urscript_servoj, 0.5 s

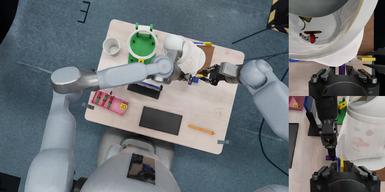R joints 25 38 -83 84 38 -12 -49, 481 -188 168, 0 43 -90, 100 1 0, 23. L joints 6 -71 51 -80 -138 24 -43, 457 -154 114, 8 -56 -82, 0 -83 56, 26. Camera 273 36 1138, 4 1 -100, 26 -97 0
servoj([0.4450, 0.6669, -1.4525, 1.4685, 0.6627, -0.2079, -0.8564]) # right
rq_move(198) # right
servoj([0.1020, -1.2392, 0.8947, -1.3986, -2.4071, 0.4275, -0.7584]) # left
rq_move(191) # left

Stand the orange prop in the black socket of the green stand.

servoj([0.5127, 0.5869, -1.4522, 1.5273, 0.6495, -0.2190, -0.9242]) # right
rq_move(195) # right
servoj([0.0894, -1.1038, 0.8731, -1.5708, -2.4150, 0.4497, -0.7570]) # left
rq_move(171) # left
